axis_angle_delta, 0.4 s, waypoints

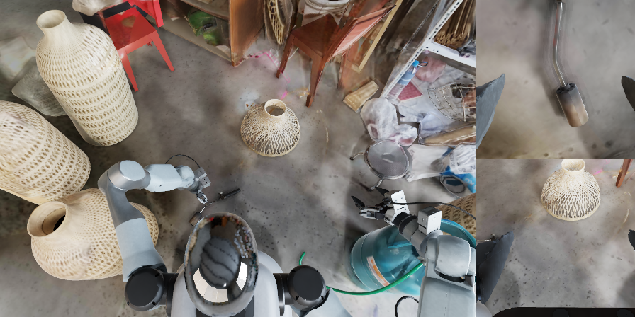R 295 -462 722, 75 30 -59, 35 -93 -2, 92. L 454 156 180, 1 -18 -98, -84 -54 10, 92. Camera 10 -22 1554, 44 -1 -90, 0 -100 1

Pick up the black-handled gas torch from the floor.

left position: 0.2 -1.4 -3.6; rotation: 0.71 -0.25 -0.66 9.0
